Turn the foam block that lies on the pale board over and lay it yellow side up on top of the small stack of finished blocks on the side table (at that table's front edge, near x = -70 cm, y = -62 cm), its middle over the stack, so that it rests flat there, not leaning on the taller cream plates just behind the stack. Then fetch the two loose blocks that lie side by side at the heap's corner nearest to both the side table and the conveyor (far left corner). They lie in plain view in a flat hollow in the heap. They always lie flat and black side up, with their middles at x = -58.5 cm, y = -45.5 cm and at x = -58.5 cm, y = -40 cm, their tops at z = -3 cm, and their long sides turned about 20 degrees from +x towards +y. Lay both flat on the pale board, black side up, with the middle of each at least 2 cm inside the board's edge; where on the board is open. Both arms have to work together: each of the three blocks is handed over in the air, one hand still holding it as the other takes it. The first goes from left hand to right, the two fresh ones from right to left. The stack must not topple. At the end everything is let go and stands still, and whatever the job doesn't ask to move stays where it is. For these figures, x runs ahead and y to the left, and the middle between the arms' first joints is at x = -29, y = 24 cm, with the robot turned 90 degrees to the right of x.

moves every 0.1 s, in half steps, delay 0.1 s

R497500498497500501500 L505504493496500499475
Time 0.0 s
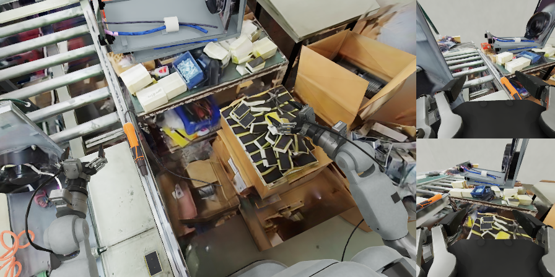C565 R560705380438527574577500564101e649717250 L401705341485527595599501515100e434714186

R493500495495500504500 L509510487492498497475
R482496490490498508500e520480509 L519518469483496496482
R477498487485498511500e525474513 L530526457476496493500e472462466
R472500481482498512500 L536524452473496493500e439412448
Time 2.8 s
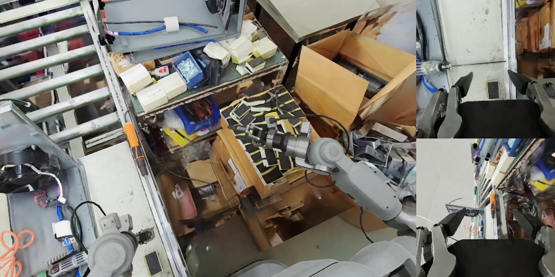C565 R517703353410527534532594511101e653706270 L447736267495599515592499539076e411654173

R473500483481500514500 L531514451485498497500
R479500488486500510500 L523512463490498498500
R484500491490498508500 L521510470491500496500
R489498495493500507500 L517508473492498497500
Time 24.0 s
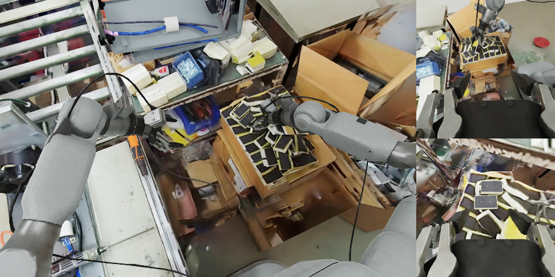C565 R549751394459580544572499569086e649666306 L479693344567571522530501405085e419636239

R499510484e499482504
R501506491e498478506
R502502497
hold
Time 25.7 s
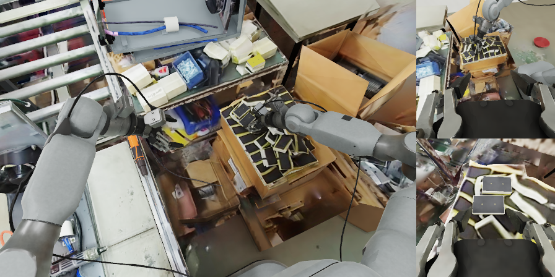C565 R544762397459581542570499572071e641665313 L479693344567571522530501405085e419636239

R499500502500500500493
R500502500500500500492
R500502500500500500492
R500492500
R500480500
R490460493500496500490
R482444487500490500490
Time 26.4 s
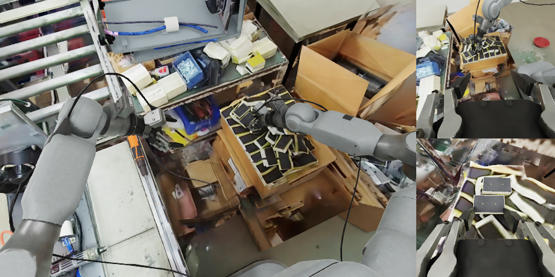C565 R544760397459581541570499572063e642664313 L479693344567571522530501405085e419636239

R465428473502482501490e504462501
R456420465502476501490e503456502
R442422450500468500490
R436428446500466500490
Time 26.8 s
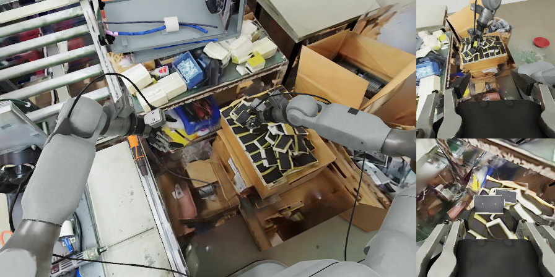C565 R537747391453581534559499581063e642657313 L479693344567571522530501405085e419636239

R429430441502464501490
R428430438502462501490
R430430439500462500490e473452518
R432430440500464500490e467446519
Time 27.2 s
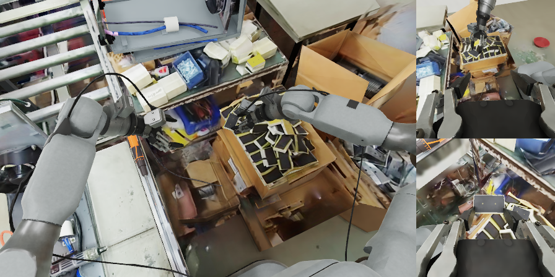C565 R523733378446581521535500594063e640652315 L479693344567571522530501405085e419636239

R434430444503464499490
R434430444502462501490
R432430443502462501490
R434430447502464501490e447442517
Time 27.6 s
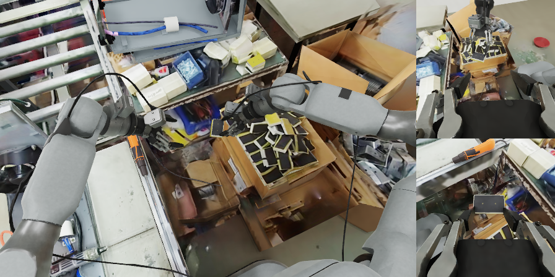C565 R509719365442581505508500600063e632642319 L479693344567571522530501405085e419636239

R434432444502464501490e441436515
R438434449503466499490
R448444459503472499490
R455452466502476501490
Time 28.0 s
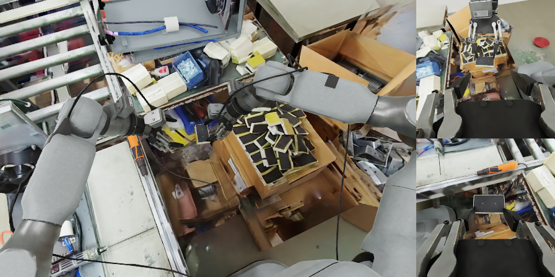C565 R496707353442581490483500598063e621632322 L479693344567571522530501405085e419636239

R470466479500484500490e462462503
R479476488500490500490e470462498
R494490498
hold
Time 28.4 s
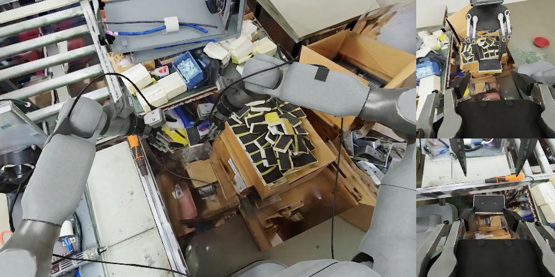C565 R490700348444581484472500596063e614626323 L479693344567571522530501405085e419636239

hold
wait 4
L510514502
L519524504
L523528502
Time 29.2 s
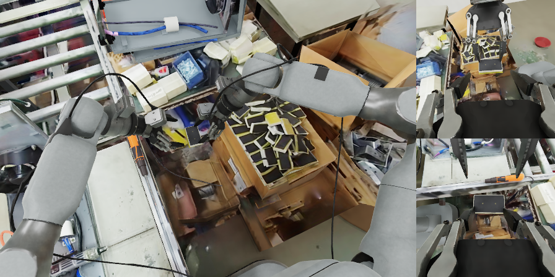C565 R490700348444581484472500596063e614626323 L480695344567571522530502405085e419636240

L514518500
L512514501
L510514502
L512516501
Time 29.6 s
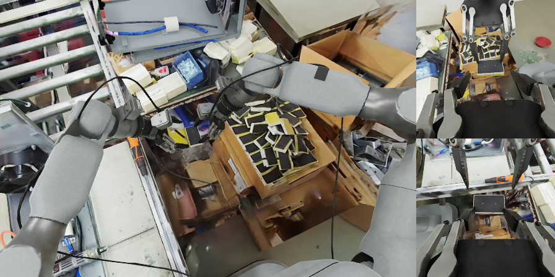C565 R490700348444581484472500596063e614626323 L483698345567571522530502405085e419637241

L512516501
L512514501
L512514501
L509512501
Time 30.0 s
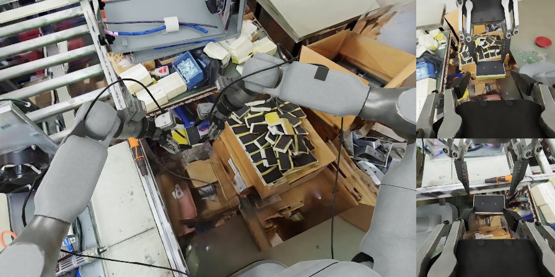C565 R490700348444581484472500596063e614626323 L485700346567571522530501405085e419638242

L504508501497500501469
L501504498498500499469
L498502499498500499478
L497502501498500499492
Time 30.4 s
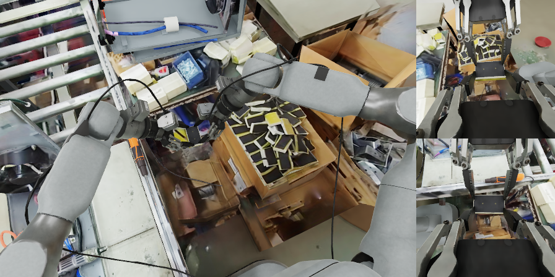C565 R490700348444581484472500596063e614626323 L486701346567571521529501404063e420639243

L497502501500500500492
L497502501500498500492
hold
hold
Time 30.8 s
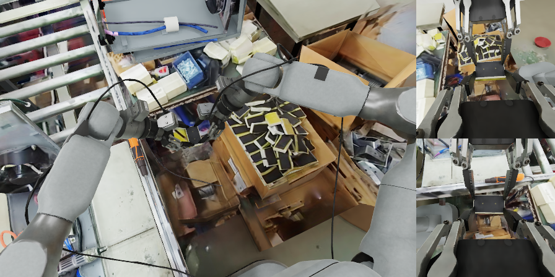C565 R490700348444581484472500596063e614626323 L486701346567571521529501404063e420639243

hold
hold
R500498500500500500524
R502498501500500500524
R502496501500500500518
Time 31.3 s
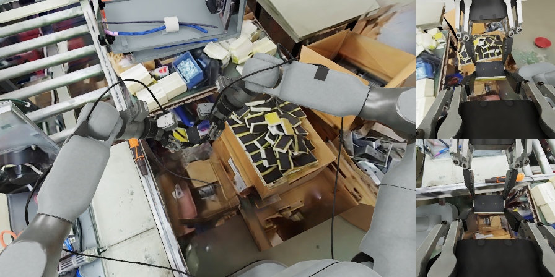C565 R490700348444581484472500596074e614625322 L486702346567571521530500405063e420639242

R503496502500500500505e496476492
R510494507500502500500e501470488 L492500497
R518494513501506498500 L483500493
R531498526501512498500 L462508488500498500490
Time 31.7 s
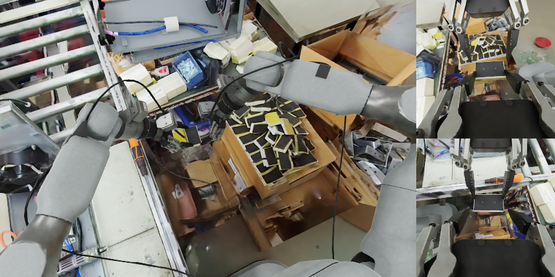C565 R492699349443581485474499596086e615622321 L484702345567571521530500405063e419639241

R539502535500518500500 L448514484500496500490
R544516542500524500500 L439528479500492500490
R545528541500524500500e532496486 L441536476500490500490
R541538536498522499500e525496488 L445540474500488500490
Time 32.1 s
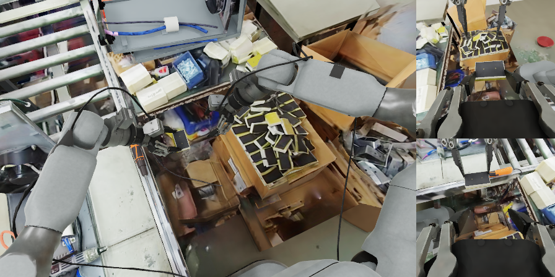C565 R499700357441581493487499599086e621623319 L474705342566571524534501406063e416641236

R541544538499522497500 L447538475500488500490
R540548537498522499500 L447538475500490500490
R540550533498522499500 L447540475500490500490
R540552533498522499500e516506494 L446540477498490499490
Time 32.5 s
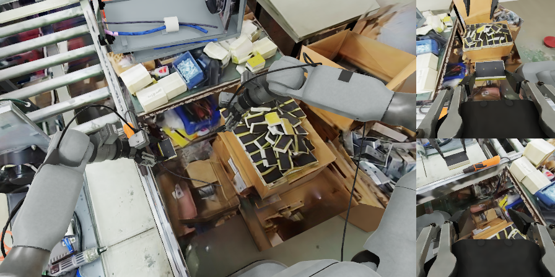C565 R506708366441581503503498600086e626624317 L463713337563571530542501409063e412644227

R536550532498520499500e511500495 L446540477498488499490
R541550536498520499500 L443540477500488500490
R538548536498522499500 L444540476500488500490
R541552536498522499500 L447540475500490500490e491528464
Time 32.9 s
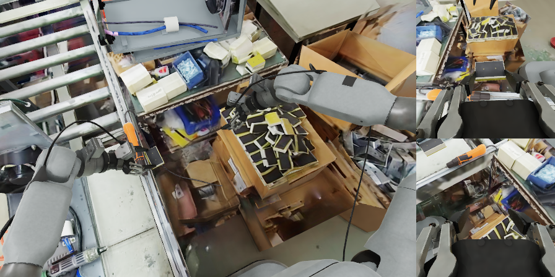C565 R514717374443581512519499598086e629626317 L451721333560571535550501413063e410647220

R538550533498520499500 L446540477500490500490e492528465
R539550535498522499500e504506501 L446536480501488498490
R538550536500522500500e500502500 L443536480501488498490
R541550538500520500500 L443538477500488500490
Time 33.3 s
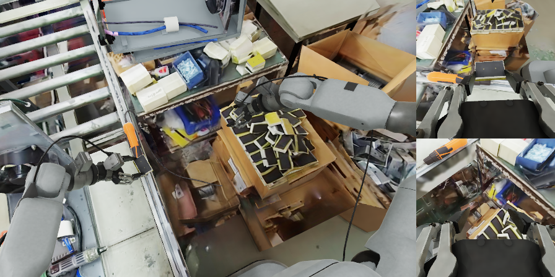C565 R521726382445581521534499594086e631630317 L440729328557571540556501417063e408651213

R540548537498522499500 L440540478500488500490
R541550538498524499500 L444544478500490500490
R538550536500522500500 L446548480500492500490
R540550537500522500500 L450552480
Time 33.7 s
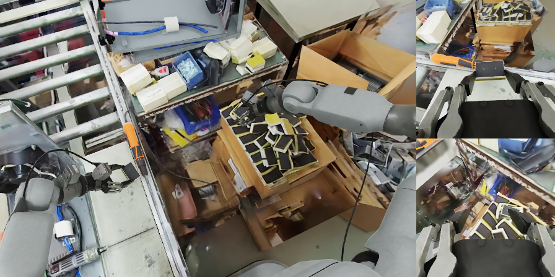C565 R529735390449581530549499587086e631633317 L429737324554571544562501422063e408654209

R540550537498520499500 L452554481
R537546538498520499500 L461554485498496499490
R532540534500518500500 L475548490e503530507
R523530523500514500500 L485536494e502526504
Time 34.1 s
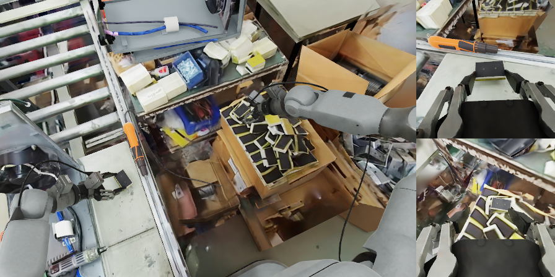C565 R537744398454581536561499579086e631637318 L420748320553571545564501423063e408658210

R519526518500512500500 L494520501
R515520517500510500500 L498510503
R514520515500508500500 L501506503
R511514512500506500500 L503506502
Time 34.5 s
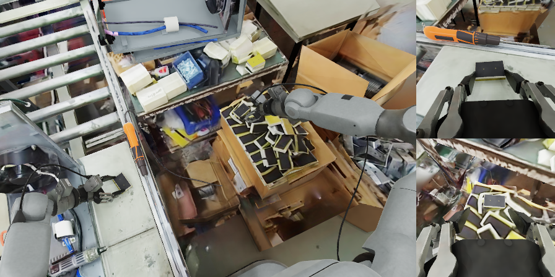C565 R540749402457581540567499574086e631639319 L418752319553572545565500424063e408661211

R509514508 L503504502
R505510506500504500500 L502502504
R507510507 L502500504
R507510507499504502500 L503498502
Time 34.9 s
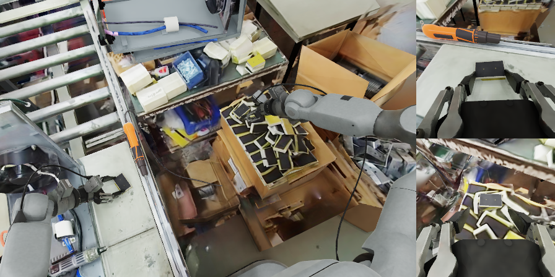C565 R542751404459581542570499572086e630641320 L418754319553572545565500424063e408662211

R509512508499506502500 L503498502
R505508503 L503498502
R502506501 L503498502
hold
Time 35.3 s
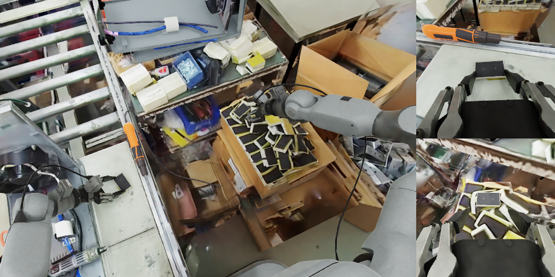C565 R543752405459581542572499570086e630642320 L418753320553571545565500424063e408662211

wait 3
R496508502
R493516507
R486532513
R482542519
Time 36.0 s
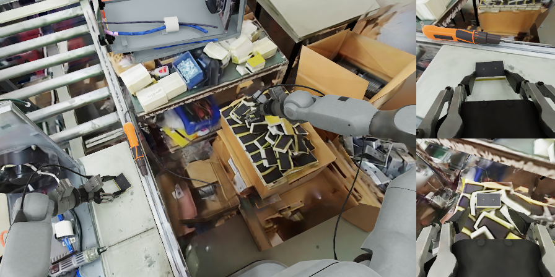C565 R542754406459581542572500570086e628643321 L418753320553571546565500424063e408662211

R485540519
R489532516
R494522513
R495514507
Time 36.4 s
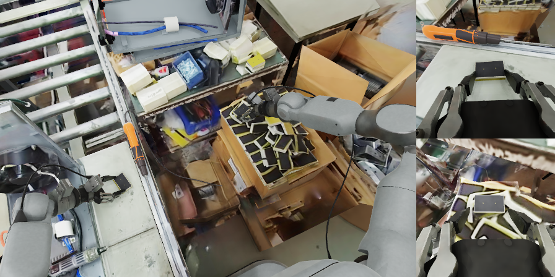C565 R539761409459581542572499570086e622647324 L418753320553571546565500424063e408662211

R499506504501502498470 L500500500500500500523
R499502502500502500470 L500500500500500500523
R498500499500500500478 L500500500500500500518
R499502497500500500493 L500500500500500500505
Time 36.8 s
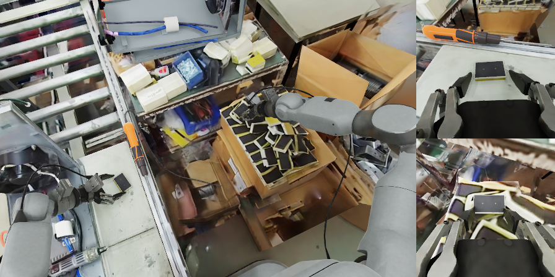C565 R538763410460581543572499569063e621648325 L418753320553571546565500424083e408662211

R501500498500500500492
R501502498500498500492
hold
R502490501 L498490499
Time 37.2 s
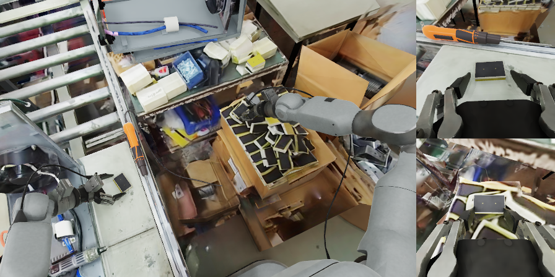C565 R538763410459581543572499570063e621647325 L418753320553571546565500424085e408662211

R500480500 L498482499
R492458490500496500490 L499460502
R484444481500490500490e525482488 L501446503502502501500
R467428463500480500490e527474485 L518428510502506501500
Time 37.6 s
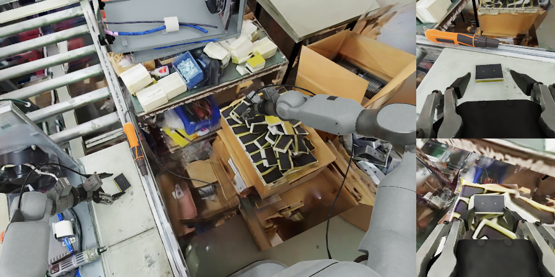C565 R538758408459581542571499571063e623645324 L419749320554571545564500423085e408660210

R454420451499474502490 L531422514500506500500
R442420436501468503490 L554420523502510501500
R440426429502464501490 L567426527502514501500
R440432422500462500490 L580428531502516501500
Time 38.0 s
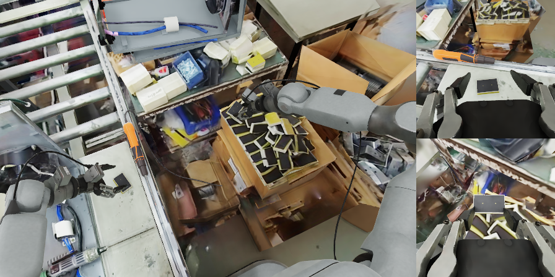C565 R529743398452581533555499583063e627638321 L426734323556571542560500420085e408655210

R437430422500462500490 L584430536502516501500
R439430423500462500490 L586432533500516500500e506492533
R439432423500460500490 L584432534500516500500e507494536
R440432425500462500490 L585432535503516499500
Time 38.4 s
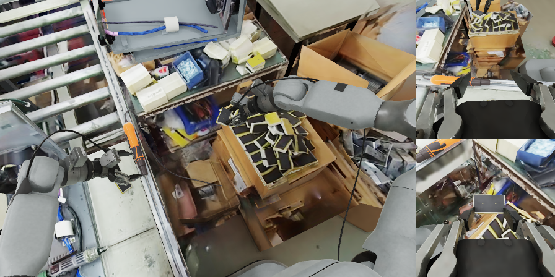C565 R516730382445581518531499595063e626631320 L443721329560572535550500414085e409652216

R440432425500462500490 L585434535502516501500
R439430426502462501490 L584432534502514501500
R438430428502462501490 L583432535502514501500
R439430426502462501490 L580434531500516500500
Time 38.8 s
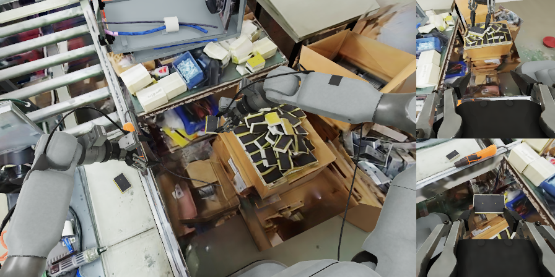C565 R504716366442581502503500600063e621624319 L460708336564572529541500409085e411648226

R441430430502464501490 L578436532500514500500
R452440443502470501490 L562446531502510501500
R457450453503474499490 L551454525502510501500
R473466469501482498490 L532470517
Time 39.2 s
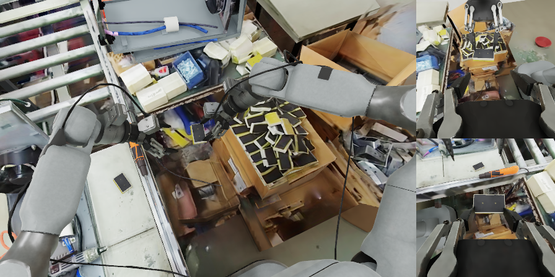C565 R493704352443581488479500598063e613618320 L475697342566571522531501405085e416644236

R481476482502488501490 L520478514500502500500
R493488495 L505490506
R498496499 L501494503
hold
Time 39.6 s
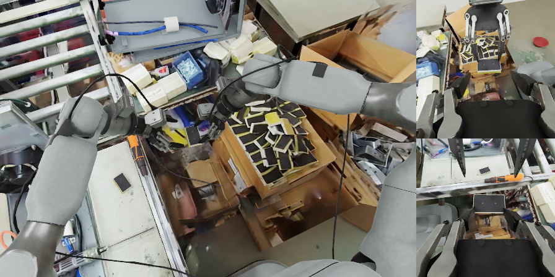C565 R490701348443581485472499596063e610616320 L479694344567571521529501404085e418642240

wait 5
L509514504
L520524506
L525528505
L519518501
